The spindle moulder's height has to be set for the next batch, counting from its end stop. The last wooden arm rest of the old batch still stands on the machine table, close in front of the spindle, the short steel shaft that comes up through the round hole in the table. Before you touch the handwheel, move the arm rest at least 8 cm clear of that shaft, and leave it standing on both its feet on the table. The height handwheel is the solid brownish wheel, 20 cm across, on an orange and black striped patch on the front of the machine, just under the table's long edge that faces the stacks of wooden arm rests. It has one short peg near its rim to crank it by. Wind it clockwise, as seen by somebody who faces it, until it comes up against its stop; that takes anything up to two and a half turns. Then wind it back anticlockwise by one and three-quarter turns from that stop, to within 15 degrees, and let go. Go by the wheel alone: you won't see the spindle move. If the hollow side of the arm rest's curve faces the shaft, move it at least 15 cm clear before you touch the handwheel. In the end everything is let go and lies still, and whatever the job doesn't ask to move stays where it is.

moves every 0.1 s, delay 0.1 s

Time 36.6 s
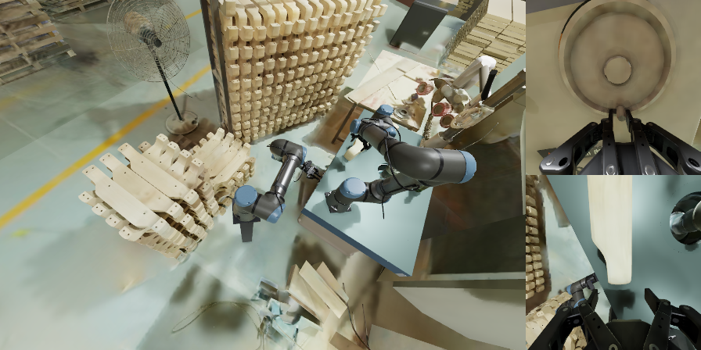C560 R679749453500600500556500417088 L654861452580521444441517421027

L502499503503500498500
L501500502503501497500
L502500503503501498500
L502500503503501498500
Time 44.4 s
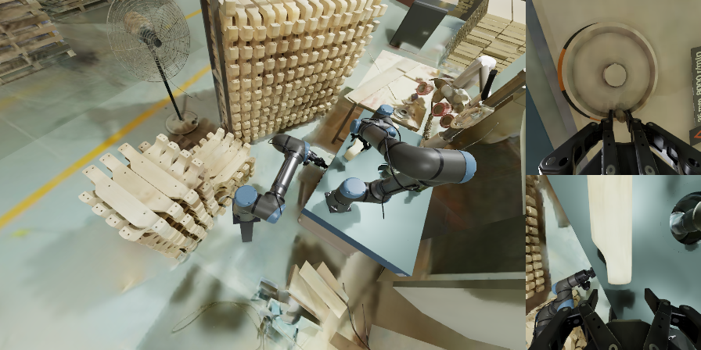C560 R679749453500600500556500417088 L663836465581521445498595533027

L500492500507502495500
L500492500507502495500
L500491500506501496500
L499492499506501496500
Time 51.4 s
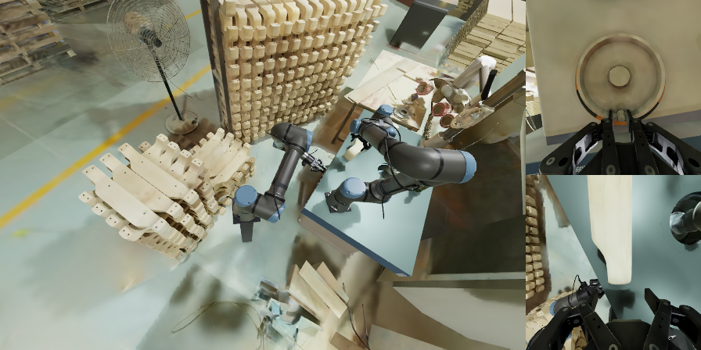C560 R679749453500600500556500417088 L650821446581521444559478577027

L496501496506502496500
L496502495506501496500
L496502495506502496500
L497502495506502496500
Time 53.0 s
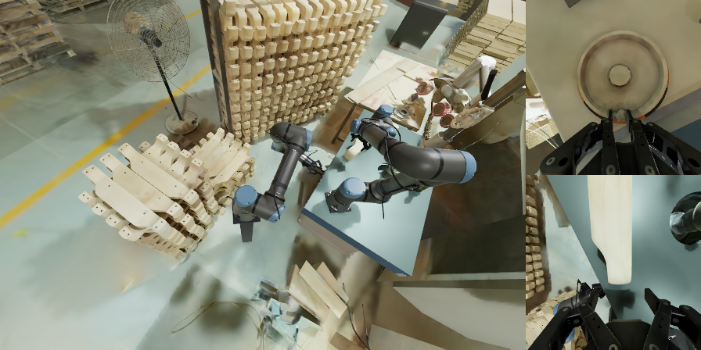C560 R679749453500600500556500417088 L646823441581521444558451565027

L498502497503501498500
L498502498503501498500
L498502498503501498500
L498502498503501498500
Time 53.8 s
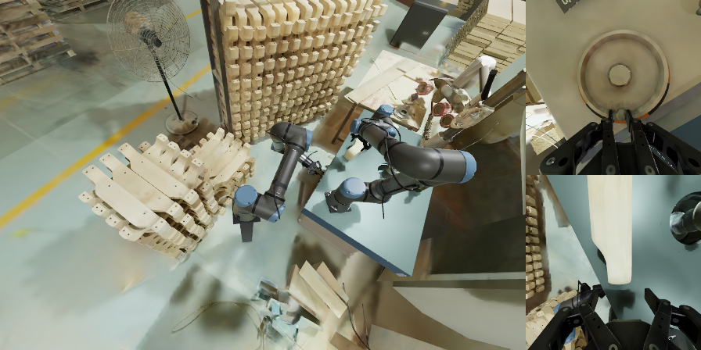C560 R679749453500600500556500417088 L646824440581521445556443560027

L498503497503501498500
L498502498
L498502498
L498502498
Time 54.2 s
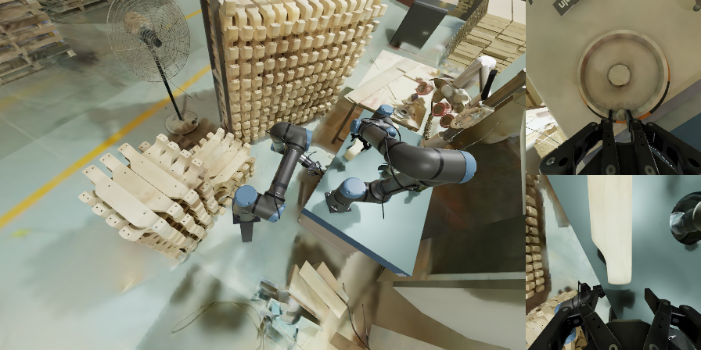C560 R679749453500600500556500417088 L645824440581521445556441558027

L499502498
L499502499
hold
hold
hold
L499501499
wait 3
L499502498502500498500
L498503497504501497500
L497504496506501496500
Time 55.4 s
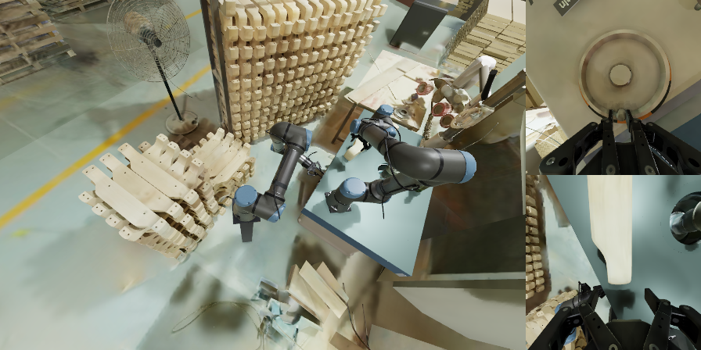C560 R679749453500600500556500417088 L645825439581521445555438557027

L497504496506502496500
L497505496506502496500
L498504497506502496500
L498504497506501496500
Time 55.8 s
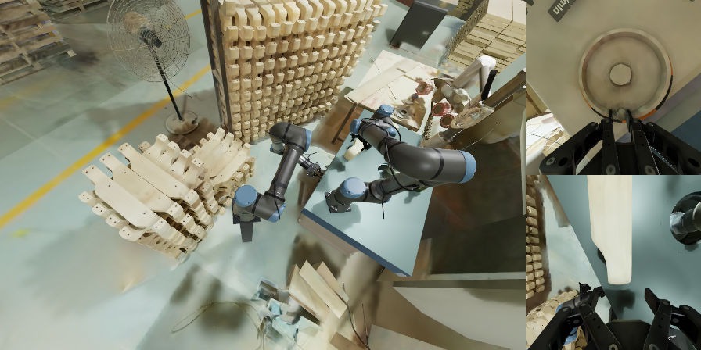C560 R679749453500600500556500417088 L644826438580521444553432550027

L498504496506501496500
L498505496506502496500
L498505496506502496500
L498505497506502496500
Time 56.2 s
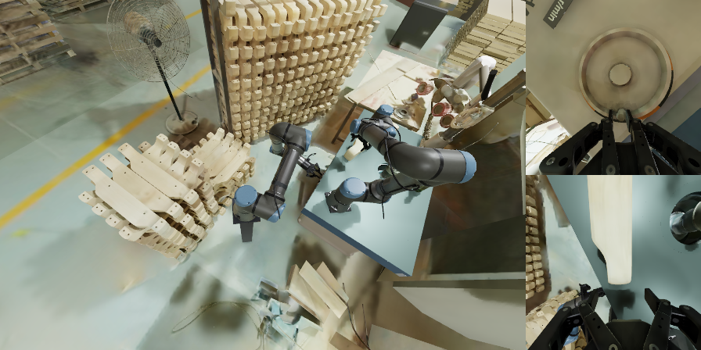C560 R679749453500600500556500417088 L643827437580521444550425544027

L498505497506501496500
L498505497506502496500
L498505497506502495500
L498505497506502495500
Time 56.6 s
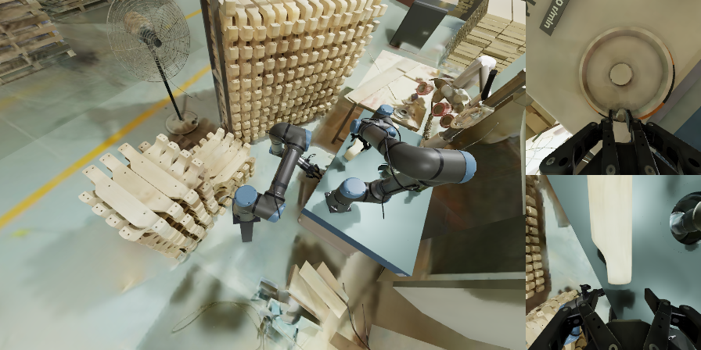C560 R679749453500600500556500417088 L642829436580521444546419537027

L498505497506501496500
L498505497506501496500
L498506497506501496500
L498506498506502496500
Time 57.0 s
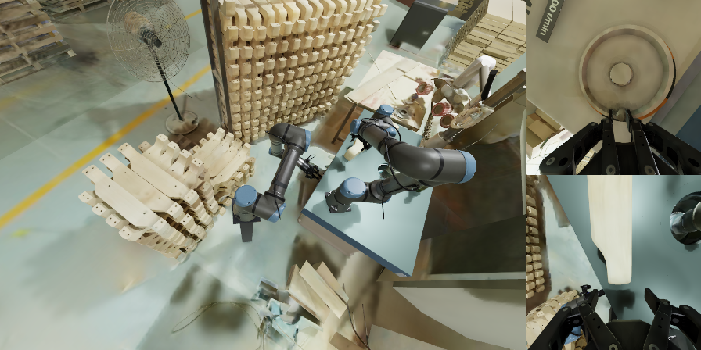C560 R679749453500600500556500417088 L642831434581521445542414529027

L499505498506502496500
L499505498506502496500
L499505498506501496500
L499506498506501496500
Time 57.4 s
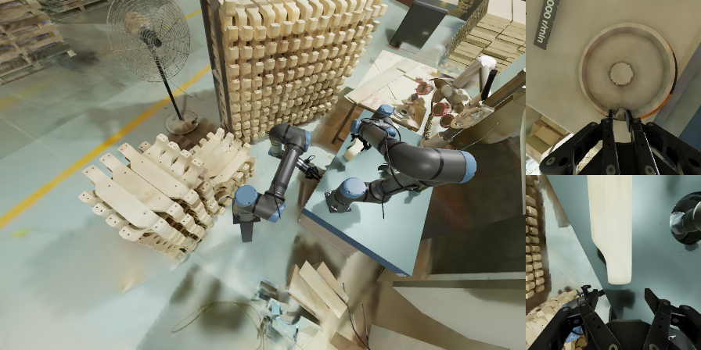C560 R679749453500600500556500417088 L641833434580521444538410522027

L499506498506502496500
L499506498506502495500
L499505499506502495500
L499505498506501496500
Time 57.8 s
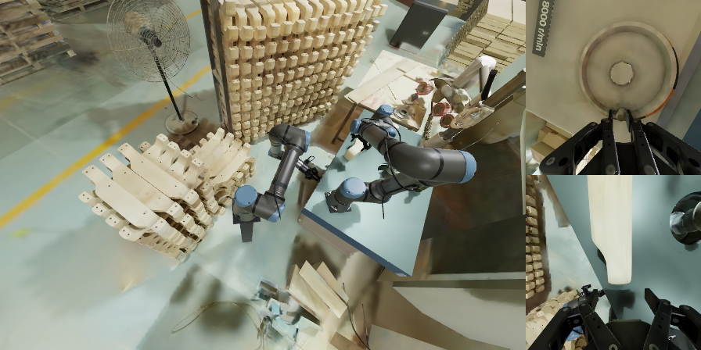C560 R679749453500600500556500417088 L641834433581520444533407514027

L499506499506501496500
L499506499507501496500
L499506499506502496500
L499505499506502496500
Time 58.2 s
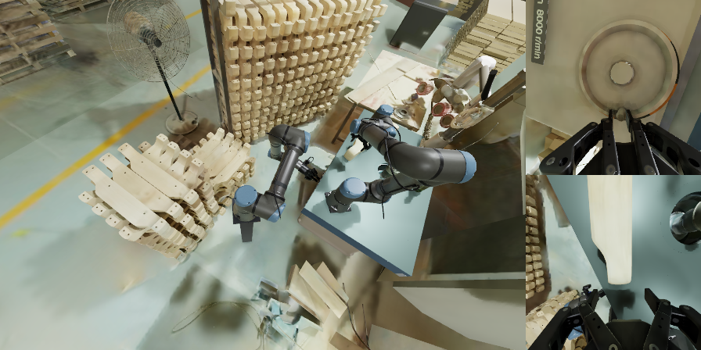C560 R679749453500600500556500417088 L641836433581521445529404506027

L499506499506502496500
L500506499507502496500
L500506500506502496500
L500506500506501495500
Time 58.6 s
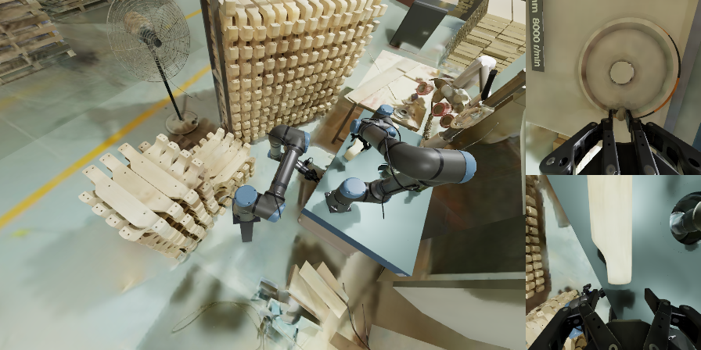C560 R679749453500600500556500417088 L640839433580521444523403497027

L500506500506501495500
L500506500507501496500
L500505500506502496500
L500505500506502496500
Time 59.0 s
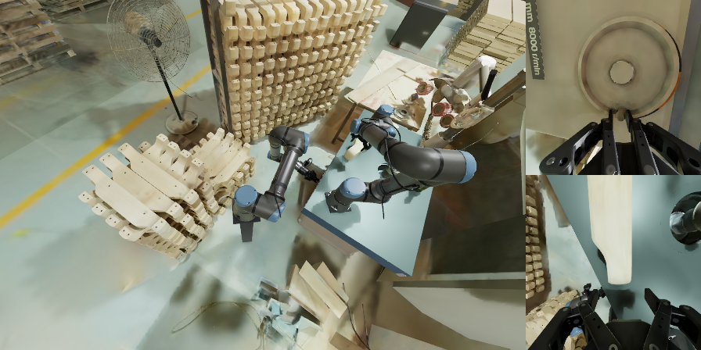C560 R679749453500600500556500417088 L640840433581521445518402489027

L501506500506502495500
L501506500506501496500
L501506500506501496500
L501505500506502496500
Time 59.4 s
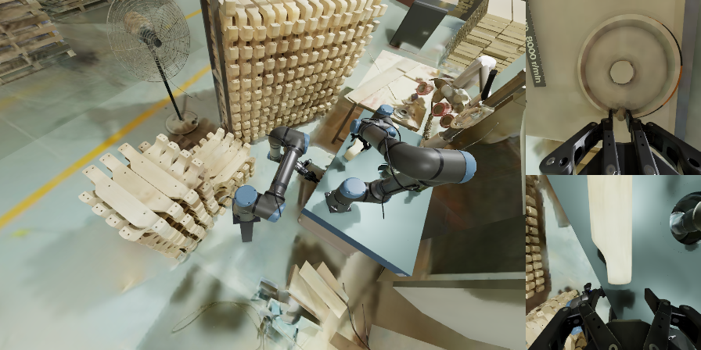C560 R679749453500600500556500417088 L640842433581521445513402482027

L501506500506502495500
L501506500506502496500
L501505500506501496500
L501505501507502496500
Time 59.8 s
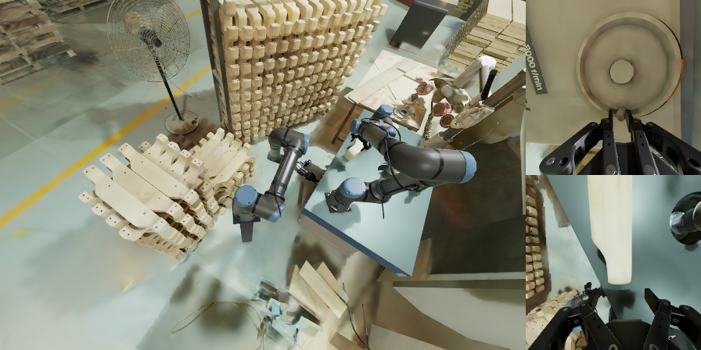C560 R679749453500600500556500417088 L641844433581521444507404474027

L501505501507502495500
L501506501506502496500
L501506501506501496500
L501506501506501496500
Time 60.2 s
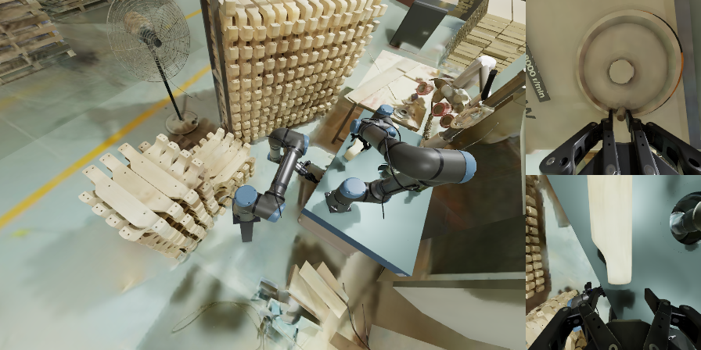C560 R679749453500600500556500417088 L641846433580521444501406467027

L501505502506502495500
L501505502506502495500
L502505502506502496500
L502505502507501496500
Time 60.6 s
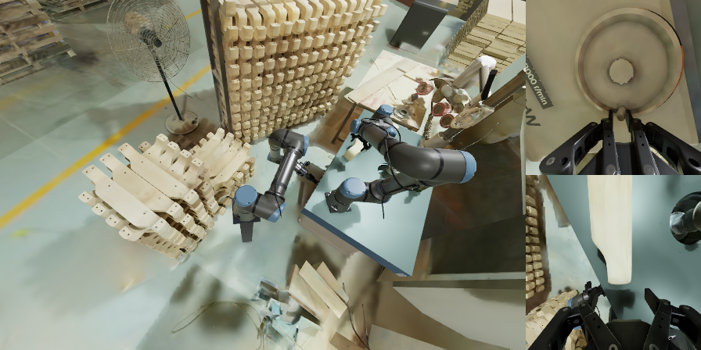C560 R679749453500600500556500417088 L641848434580521444495409459027

L502505502507501496500
L502505502507501495500
L502505502506502496500
L502505502506502496500
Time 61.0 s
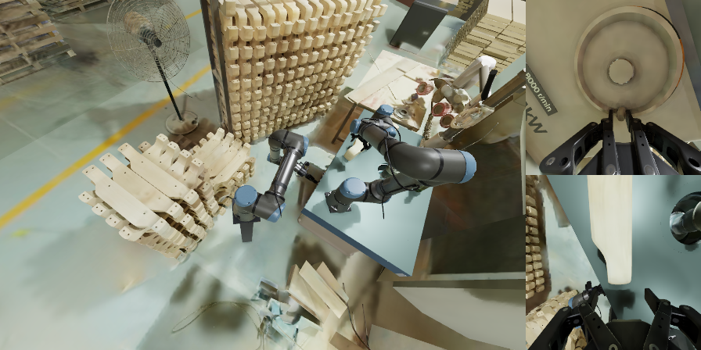C560 R679749453500600500556500417088 L642850434581521445490413452027

L502505502506502496500
L502505502506501495500
L502505502506502495500
L502504503506502496500
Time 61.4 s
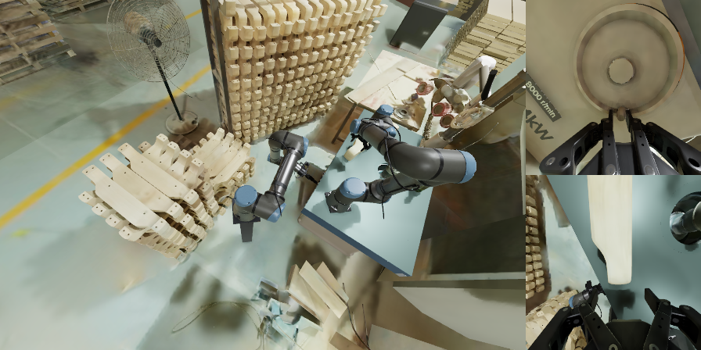C560 R679749453500600500556500417088 L642852435581521445484417446027

L502504503506502496500
L502503502504501497500
L502503502504500497500
L502502502504500498500
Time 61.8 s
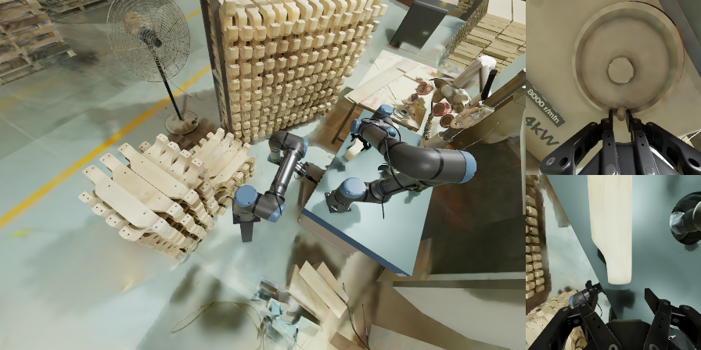C560 R679749453500600500556500417088 L643853436580521444480421442027

L502502502504501497500
L502502502503501497500
L501503502503501497500
L501502502504501498500
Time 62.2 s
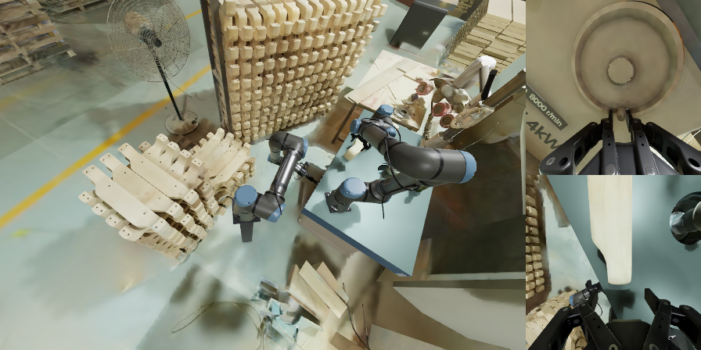C560 R679749453500600500556500417088 L643854436581520444477425438027

L501502502503501498500
L502502502503501498500
L502501502503500498500
L502501502504501498500
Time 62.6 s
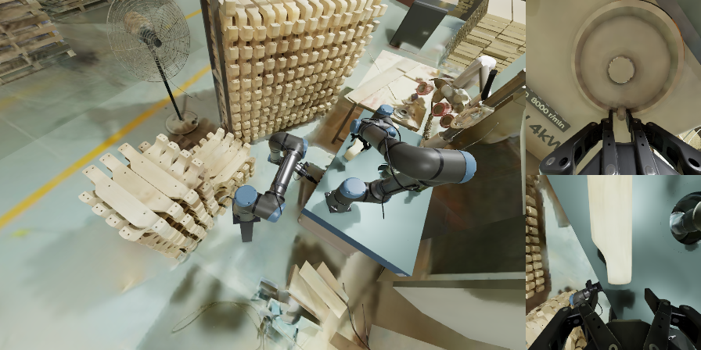C560 R679749453500600500556500417088 L643855437580521444474428436027

L502501502503501498500
L502502502503501497500
L502502502503500497500
L502502502503500498500
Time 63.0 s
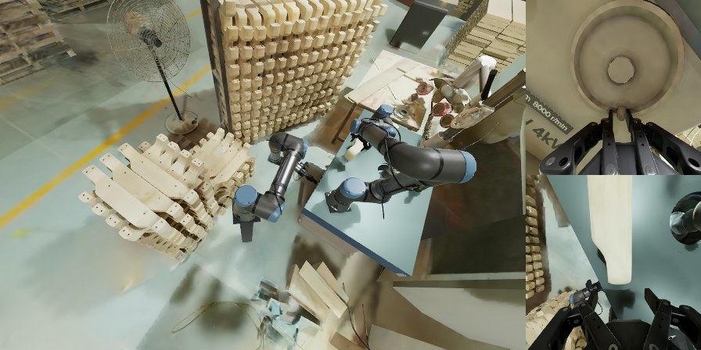C560 R679749453500600500556500417088 L644856437581520444471431433027

L502501502503501498500
L501501502
hold
hold
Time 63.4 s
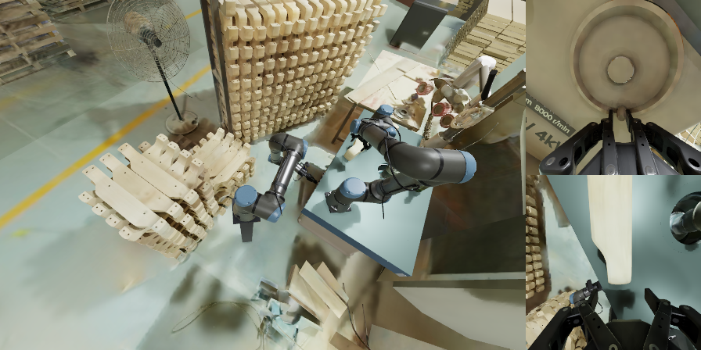C560 R679749453500600500556500417088 L644856438580521444470434432027

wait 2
L501501502503500498500
L502502503505501497500
L503503504506501496500
L503503504506502496500
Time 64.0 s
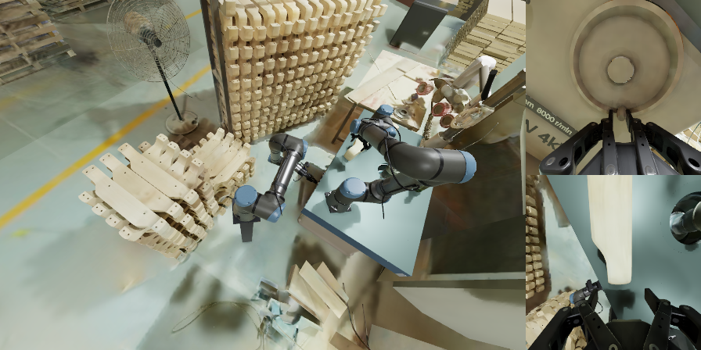C560 R679749453500600500556500417088 L645857439580521444467438429027

L503503503506502496500
L503503503507502495500
L503503503506501496500
L503503504506501495500
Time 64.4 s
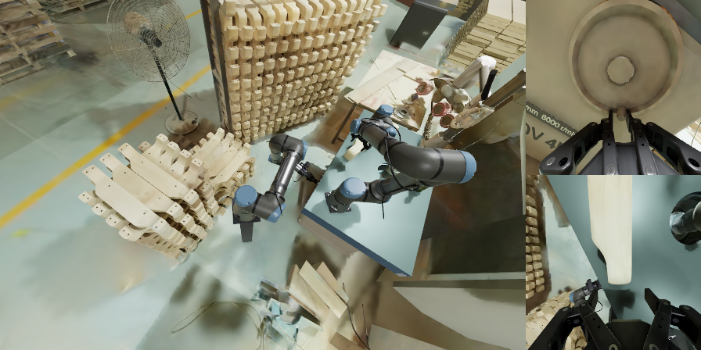C560 R679749453500600500556500417088 L645858440581521445462446425027

L503503504506502496500
L503503504506502496500
L503502504506502496500
L503502504506501496500
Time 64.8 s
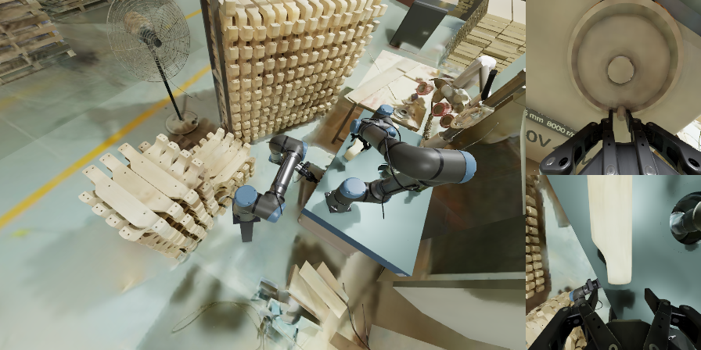C560 R679749453500600500556500417088 L646859441580521444458453422027

L503502504506501495500
L503502504506501496500
L503502504506502495500
L503502504507502496500
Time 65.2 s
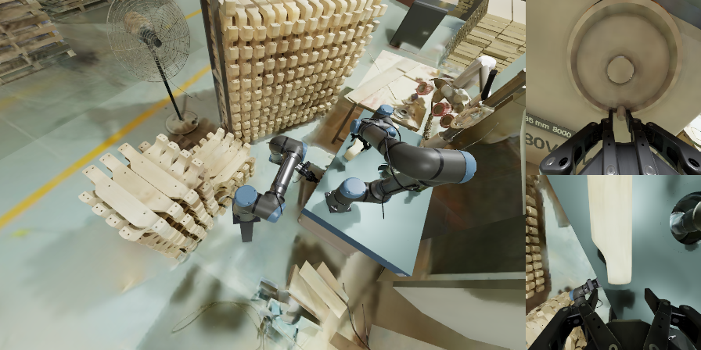C560 R679749453500600500556500417088 L647860443581521445454462420027

L503502504507502496500
L503501504506501496500
L504501504506502495500
L504501504506502495500
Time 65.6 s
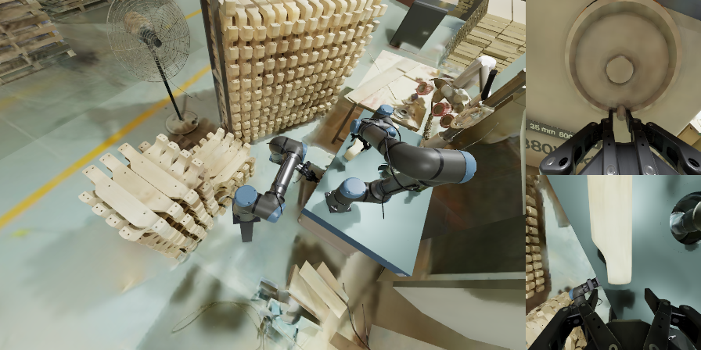C560 R679749453500600500556500417088 L649861445580521444450472418027

L504501505506502496500
L503501504506501496500
L503501504506501496500
L504501504506501495500
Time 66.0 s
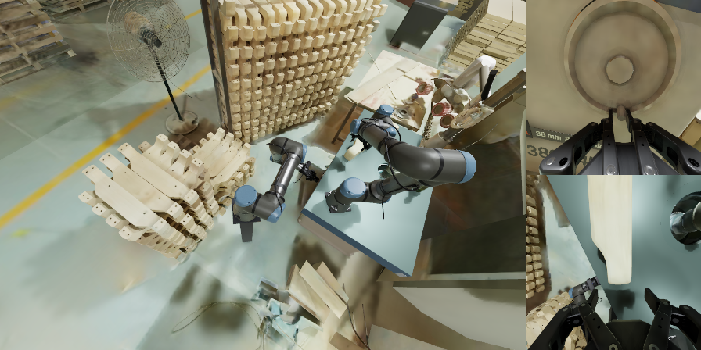C560 R679749453500600500556500417088 L649861446581521445448480417027

L504501505506502496500
L504500505506502496500
L503500504507502496500
L503500504506501495500
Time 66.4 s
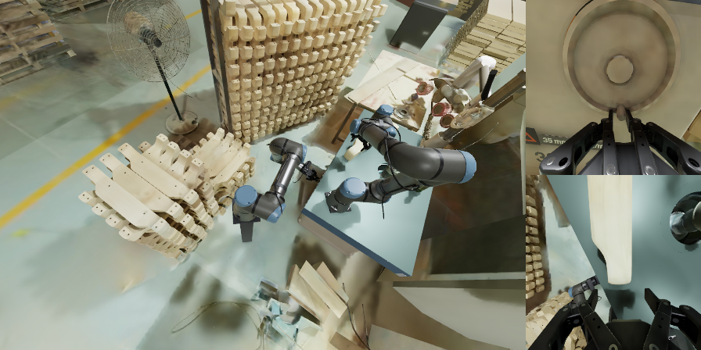C560 R679749453500600500556500417088 L651861448580521444445489417027

L504500505506501495500
L504500505506501496500
L504499505507502496500
L504499504507502496500
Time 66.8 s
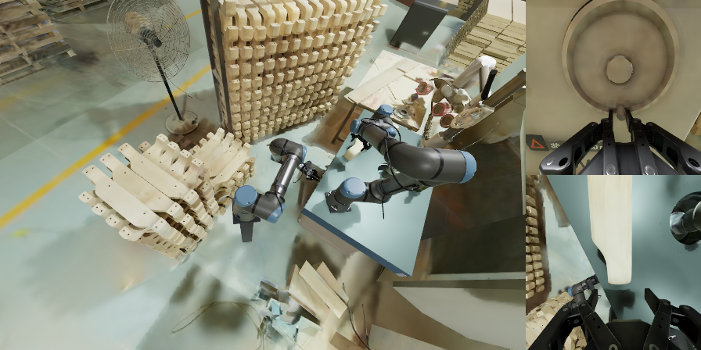C560 R679749453500600500556500417088 L652862449581521445444499417027

L504499505506502495500
L504499505506501496500
L503499505506501495500
L503499504506502496500
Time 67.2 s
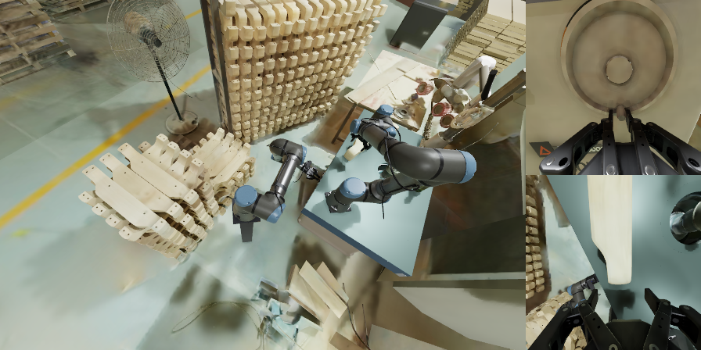C560 R679749453500600500556500417088 L653861451581521445442509419027

L503499504506502495500
L504499505506502496500
L504498505506501496500
L504498505506501496500
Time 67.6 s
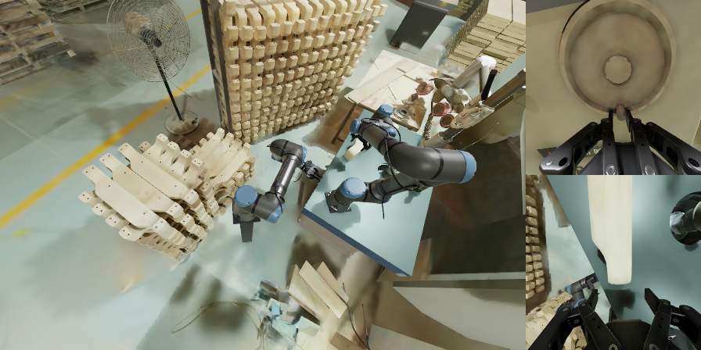C560 R679749453500600500556500417088 L654861453580521444441518421027

L503498504506501495500
L504498504507502495500
L504498504506502496500
L504498505506502496500
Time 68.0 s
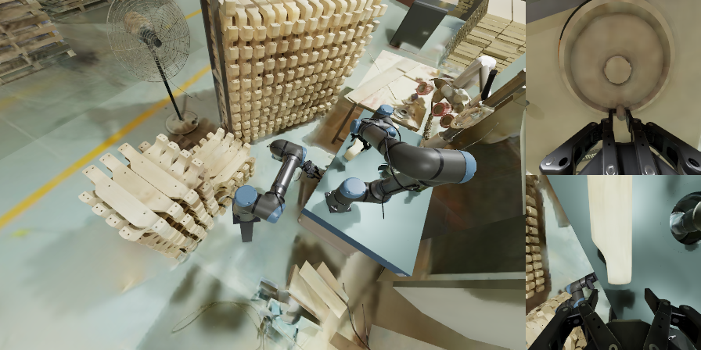C560 R679749453500600500556500417088 L655861454580521444441528424027

L504497505506501496500
L504497505507501495500
L503497504506501495500
L503497504506502495500
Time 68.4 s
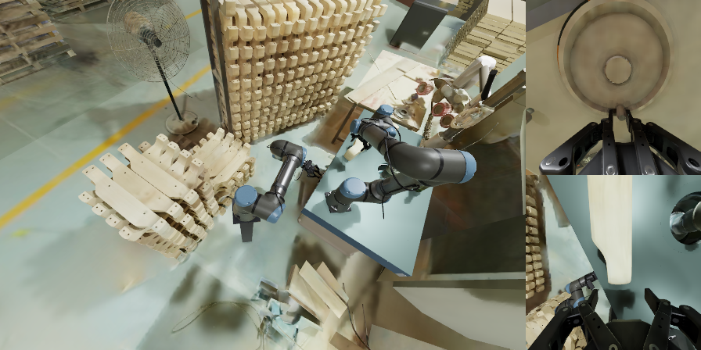C560 R679749453500600500556500417088 L656860456581521445441537428027

L503497504506502496500
L504496505507502496500
L504496504506502496500
L504496505506501495500
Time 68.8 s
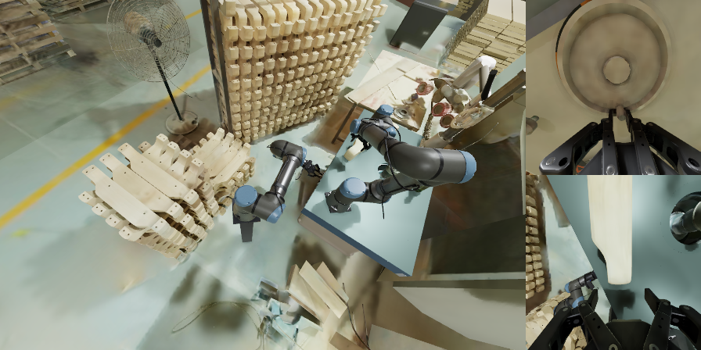C560 R679749453500600500556500417088 L657859457580521444441545433027

L504496504506501495500
L503496504506501495500
L503496504506502496500
L504496505506502496500
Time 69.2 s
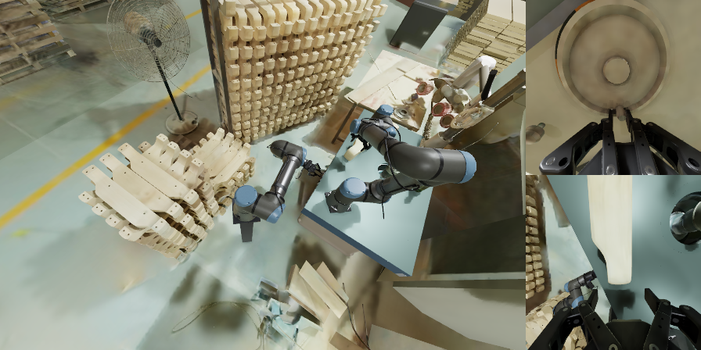C560 R679749453500600500556500417088 L658858458581520444443553437027

L504496505507502496500
L503496504507501496500
L503496503506501496500
L503494504506501495500
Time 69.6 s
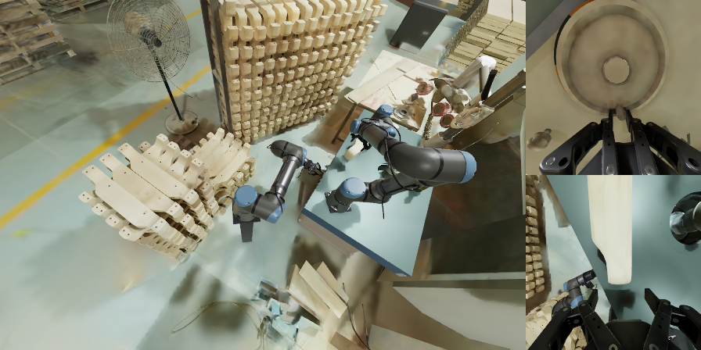C560 R679749453500600500556500417088 L659857460581521445445562444027

L504493505506502495500
L504494505507502495500
L504493505507502496500
L503494504507502496500
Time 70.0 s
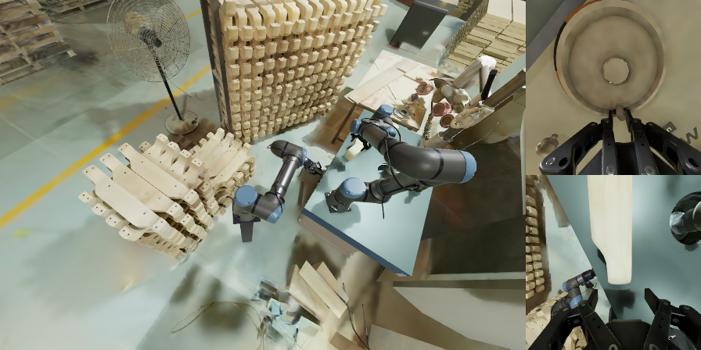C560 R679749453500600500556500417088 L660856461580521444447568449027

L503493504506501496500
L504492505506501495500
L504491505506501495500
L504491505507502495500
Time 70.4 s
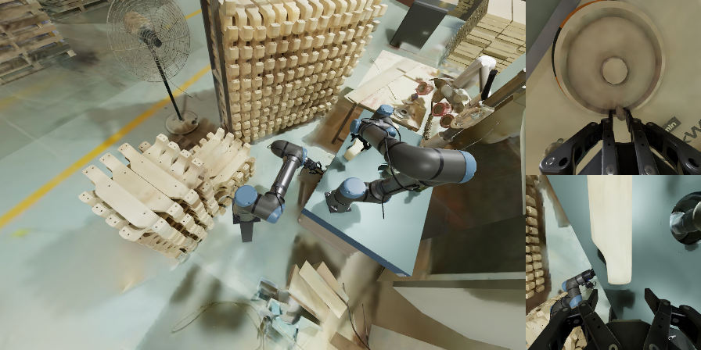C560 R679749453500600500556500417088 L660855462581521445450574455027

L504492505507502495500
L504491505507502495500
L504491505506501495500
L503492504506501496500
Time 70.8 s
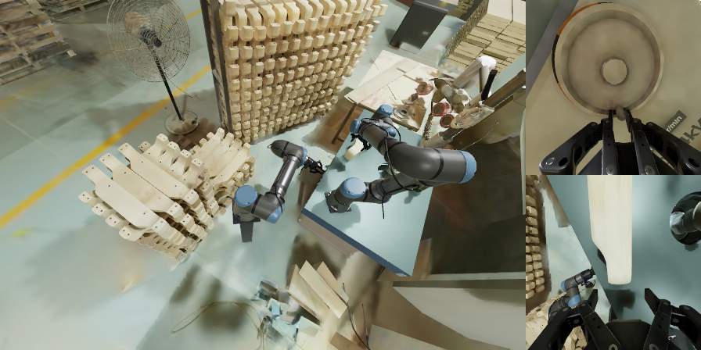C560 R679749453500600500556500417088 L661854463580521444454580463027

L503493503504501497500
L502495502503501499500
L501496502
L501496502
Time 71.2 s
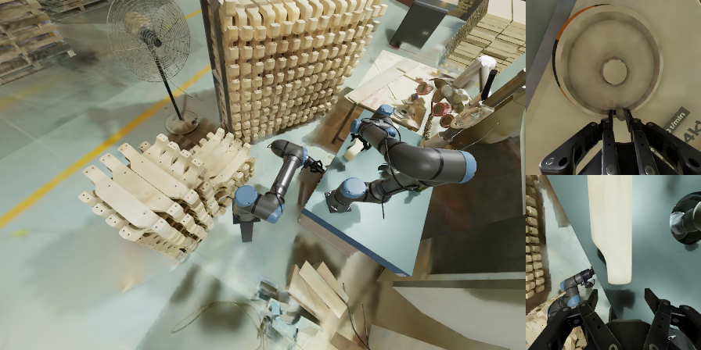C560 R679749453500600500556500417088 L661853463580521444455583466027

L501496501
L502496501
L502496501
L501497502
L501497502
